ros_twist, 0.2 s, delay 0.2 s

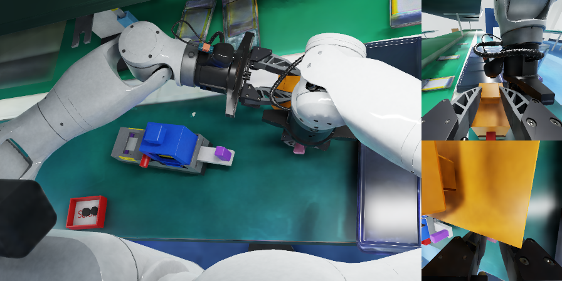R 315 -63 37, 2 43 -90, -9 -90 -43, 19. L 388 -70 122, -9 -91 -41, -99 11 -2, 30. Camera 19 -339 817, 32 48 -82, 17 -88 -45

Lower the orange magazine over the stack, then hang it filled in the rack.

right_twist: {linear: {x: 0.011, y: -0.002, z: -0.001}, angular: {x: 0.00, y: 0.00, z: 0.00}}
right_gripper: {position: 0.000}
left_twist: {linear: {x: -0.001, y: 0.000, z: 0.003}, angular: {x: 0.00, y: 0.00, z: 0.00}}
left_gripper: {position: 0.000}
